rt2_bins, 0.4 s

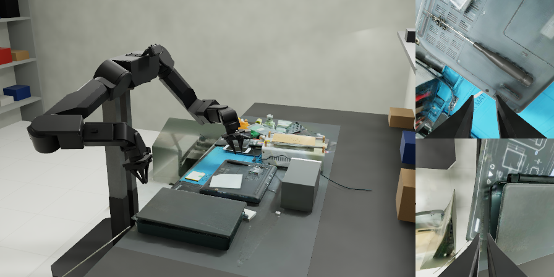R 213 -362 117, 28 2 -96, 96 6 29, 9. L 445 122 88, 31 -4 -95, -82 -52 -25, 27. Camera 939 -1669 826, -32 88 -34, 94 34 0

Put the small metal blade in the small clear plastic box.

0 128 128 128 128 128 128 233 130 139 126 140 149 80 185
